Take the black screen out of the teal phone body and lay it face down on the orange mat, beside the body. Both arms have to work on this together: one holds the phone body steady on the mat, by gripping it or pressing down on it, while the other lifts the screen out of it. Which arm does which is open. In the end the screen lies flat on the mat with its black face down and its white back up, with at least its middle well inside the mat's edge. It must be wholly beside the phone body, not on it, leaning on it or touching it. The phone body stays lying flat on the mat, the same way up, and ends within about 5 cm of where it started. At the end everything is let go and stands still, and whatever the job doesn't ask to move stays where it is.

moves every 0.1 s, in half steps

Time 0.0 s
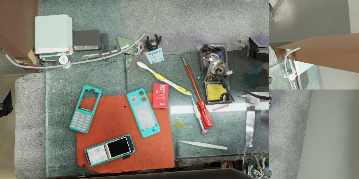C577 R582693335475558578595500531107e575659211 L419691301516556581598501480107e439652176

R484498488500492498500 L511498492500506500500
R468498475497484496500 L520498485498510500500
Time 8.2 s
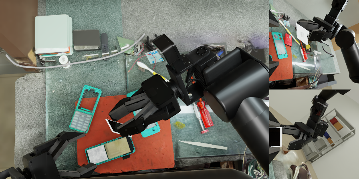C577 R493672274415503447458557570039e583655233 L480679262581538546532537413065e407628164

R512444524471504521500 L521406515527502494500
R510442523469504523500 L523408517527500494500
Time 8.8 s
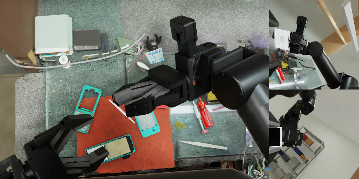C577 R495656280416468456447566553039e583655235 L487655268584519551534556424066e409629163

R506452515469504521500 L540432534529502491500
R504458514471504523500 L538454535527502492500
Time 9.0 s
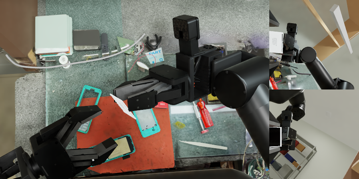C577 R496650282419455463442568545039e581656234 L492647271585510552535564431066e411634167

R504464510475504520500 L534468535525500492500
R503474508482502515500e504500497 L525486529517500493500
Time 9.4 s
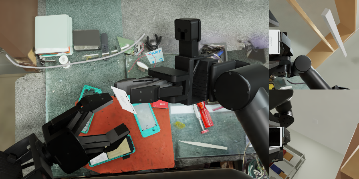C577 R497646284423444471437568538039e581656233 L497645276585501553537570438066e414640172

R499496496 L503498506
R499498496
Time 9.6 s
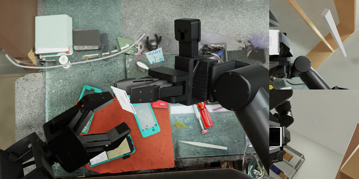C577 R497646284423443471437568537039e581656233 L497644276585501553537570439066e414641172

R500498498
R500496498
R499496496
hold
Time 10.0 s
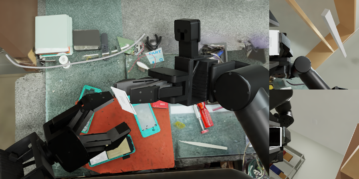C577 R497646284423443471436568537039e581656233 L497644276585501553537570439066e414641172

hold
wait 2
L503502506
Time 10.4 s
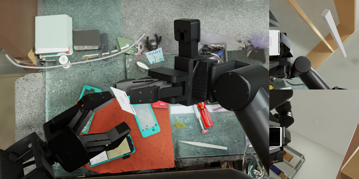C577 R497646284423443471436567537039e581656233 L497644277585500553538570439066e414641172

L506502511498500500500
L508502513
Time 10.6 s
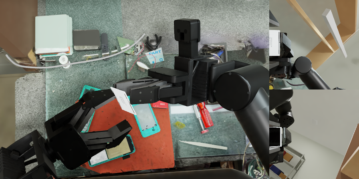C577 R497645284423443471436567537039e581656233 L498645278585501553538569439066e415642173

L505500507
L507502507
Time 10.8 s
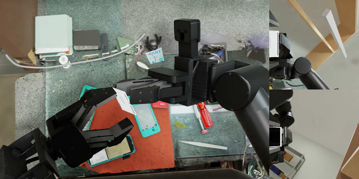C577 R497645284423443471436567537039e581656233 L498644278585501553538569439066e415643174

L508504511498500502500
L508502511
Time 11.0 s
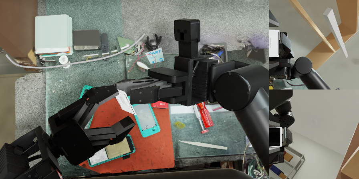C577 R497645284423443471436567537039e581656233 L499645280585502553537569438066e416643175

L505500505498500500494
L502500502500500500494
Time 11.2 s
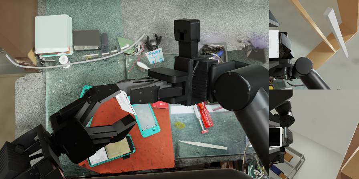C577 R497645284423443471436567537039e581656233 L499645280585502553537569438063e416644175

L500500500500500500488
L500498498500500500488
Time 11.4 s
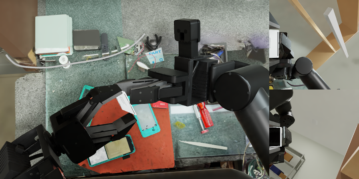C577 R497645284423443471436567537039e581656233 L499645280585502553537569438056e416644175

L500500498500500500488
L500500500500500500488
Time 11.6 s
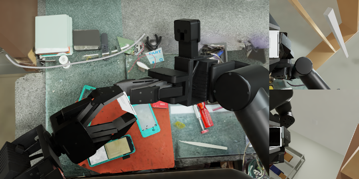C577 R497645284423443471436567537039e581656233 L499645280585502553537569438052e416644175

L500500500500500500488
L500500500500500500494
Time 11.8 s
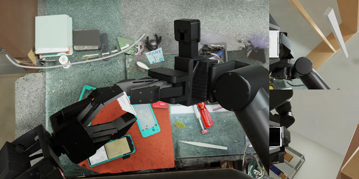C577 R497645284423443471436567537039e581656233 L499645280585502553537569438052e416644175

L500500500500500500494
L500500500500500500494
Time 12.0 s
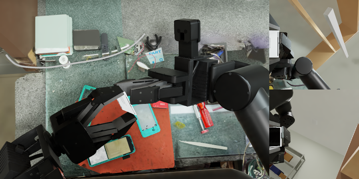C577 R497645284423443471436567537039e581656233 L499645280585502553537569438052e416644175

L500500500500500500504
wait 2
R500500502500500500521
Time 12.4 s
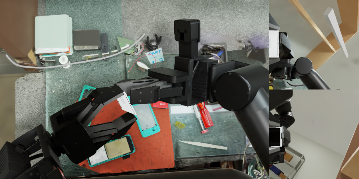C577 R497645284423443471436567537042e581656233 L499645280585502553537569438052e416644175

R500500502500500500521
R500500500500500500515
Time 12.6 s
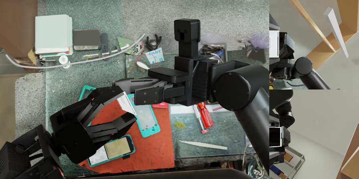C577 R497645284423443471436567537056e581656233 L499645280585502553537569438052e416644175

hold
hold
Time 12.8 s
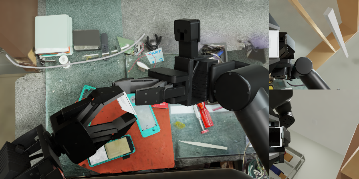C577 R497645284423443471436567537058e581656233 L499645280585502553537569438052e416644175

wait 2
R509502507 L491504491495502507500
R518506513 L481508483490502514500
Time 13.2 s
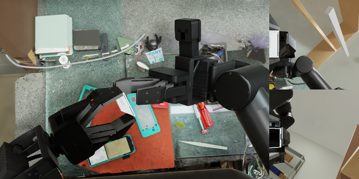C577 R498646284423443471436567537058e581656234 L498646279585506552535568436052e415643175

R537506518 L475532484483504521500
R549504519 L474554486476504526500
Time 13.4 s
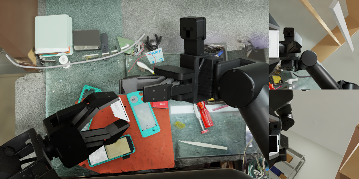C577 R502646285424443470436567537058e583655234 L496650278585516550529566431052e412640174

R565500514 L475572494476504530500
R572498509e557480503 L482578499478506528500
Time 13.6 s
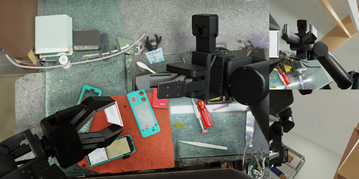C577 R506646286424443470436567537058e586654235 L494655277584526548523563426052e410639174

R568498506e555478502 L487586506476506528500
R557500501 L489586510476506530500
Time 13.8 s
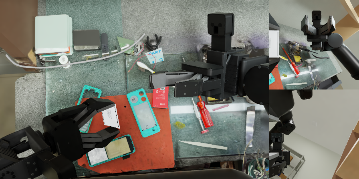C577 R515646287423443471436567537058e592651235 L492667277580542542513557419052e409640178

R539498502 L492582511478506528500
R529498504 L494582513478504528500
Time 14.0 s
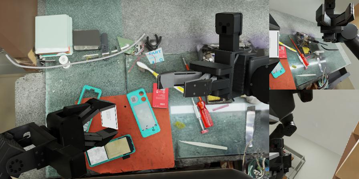C577 R518646287423443470436567537058e595651235 L491676278576554537506551414052e409643182

R514500502 L494584513476504528500
R506500501 L498580514478506528500
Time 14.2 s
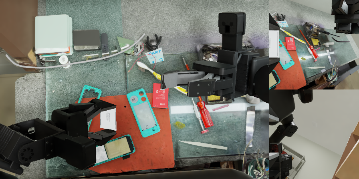C577 R519646287423443470436567537058e595650235 L490685279570564530499543410052e410645187

Re513490508 L499580516478506528500
Re516490510 L499580516478506528500
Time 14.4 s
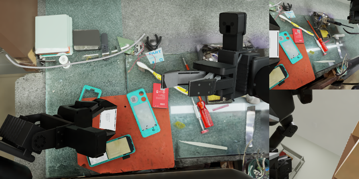C577 R520645287424442471436567537058e596650235 L490691279566571524494537407052e411647191

L499582516478504528500
L500582516478504528500
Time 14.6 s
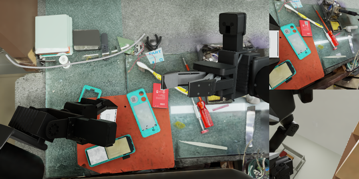C577 R520646287423443470436568537058e597649235 L489703280556582515489526404052e414651199

L502576514478506526500
L502570512478506526500
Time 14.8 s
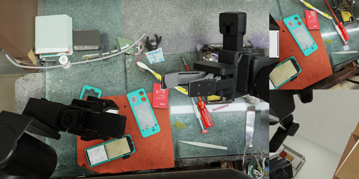C577 R520645287423443471436567537058e597649235 L489711281548587507485516402052e417653205

L500560512480504525500
Re513490508 L504550510481504523500
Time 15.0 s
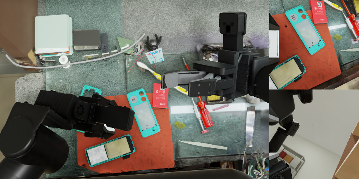C577 R520645287423443471436567537058e597649236 L488717281540592499482507402052e421655210

Re514490510 L503538508486504516500
L503530508492502511500
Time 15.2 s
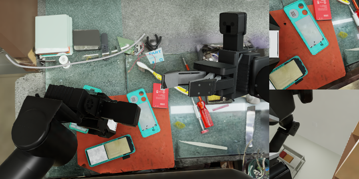C577 R520646287423443471436567537058e599648236 L489720282535593495481502402052e423655214

L499522504497500507500
L500516502
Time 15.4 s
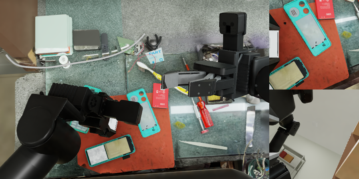C577 R520646287423443470436567537058e599648236 L489722282533594494481500402052e424656216

L498510500
L500506500
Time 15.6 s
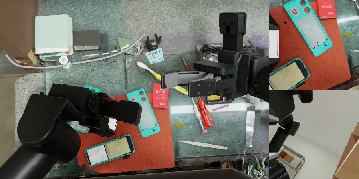C577 R520645287423443471436567537058e599648236 L488723282533594494481500402052e424656216

hold
Re507494507
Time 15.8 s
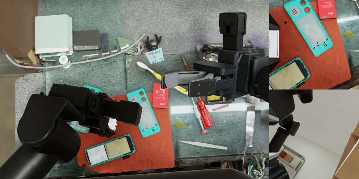C577 R520645287423443471436567537058e599648237 L488723282533594494481500402052e424656216

Re507494507
hold
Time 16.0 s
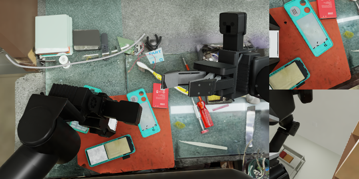C577 R520645287423443471436567537058e600647237 L488724282533594494481500402052e424656216

hold
hold
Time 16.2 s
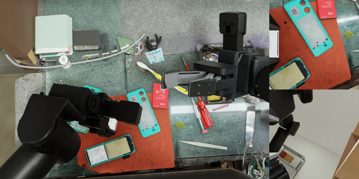C577 R520646287423443471436567537058e600647237 L488724282533594494481500402052e424656216

L500502500500500500514
L500502500500500500513
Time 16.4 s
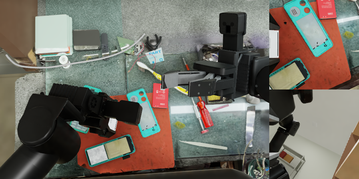C577 R520645287423443471436567537058e600647237 L489724282533594494481501402058e424656216

L500500500500500500509
hold
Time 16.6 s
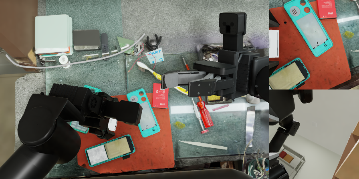C577 R520645287423443471436567537058e600647237 L489724282533594494481500402064e424656216

hold
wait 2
L500480500
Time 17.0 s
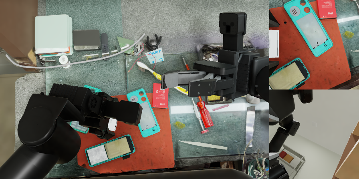C577 R520645287423443471436567537058e600647237 L489723282533594494481500402064e424656216

L498462500
L488436504
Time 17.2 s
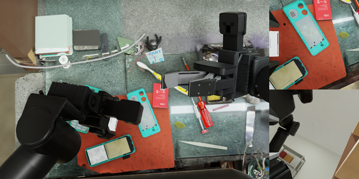C577 R520645287423443471436567537058e600647237 L489718282534594493480500402064e423655216

L481418505
L481424507
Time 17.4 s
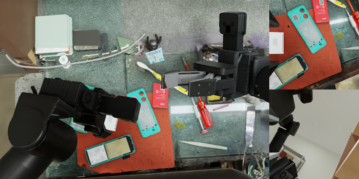C577 R520645287423443471436567537058e600647237 L487710282534594493480500402064e421655216

L485438508
L489468506
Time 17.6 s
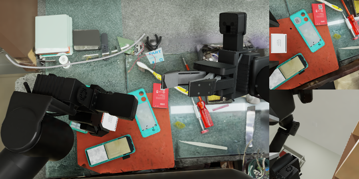C577 R520645287423443471436567537058e600647237 L486706282534594493480500402064e420654216

L495488505e487494508
L496500501e491494507
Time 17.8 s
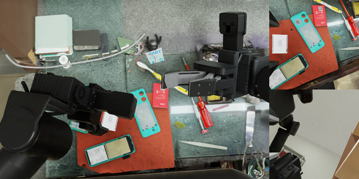C577 R520645287423443471436567537058e600647237 L486704283534594494481500402064e419654217

hold
hold
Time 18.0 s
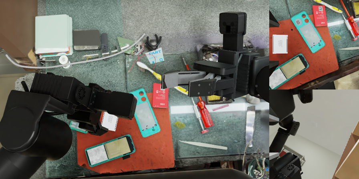C577 R520645287423443471436567537058e600647237 L486704283534594494481501402064e419653217

hold
hold
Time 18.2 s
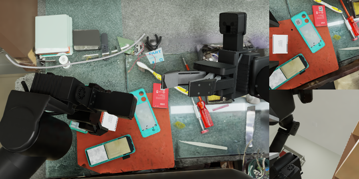C577 R520645287423443471436567537058e600647237 L486704283533594494481501402064e419653217

hold
hold
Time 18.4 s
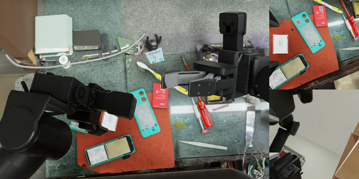C577 R520645287423443471436567537058e600647237 L485704283533594494481501402064e419653217

hold
hold
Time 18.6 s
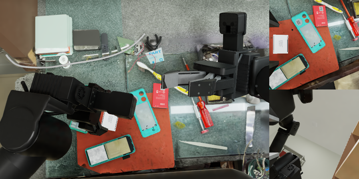C577 R520645287423443471436567537058e600647237 L485704283533594494481501402064e419653217

hold
hold
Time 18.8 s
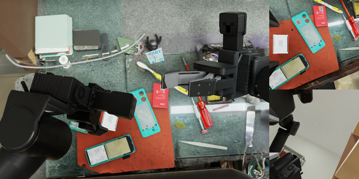C577 R520645287423443471436567537058e600647237 L485704283533594494481501402064e419653217

hold
hold
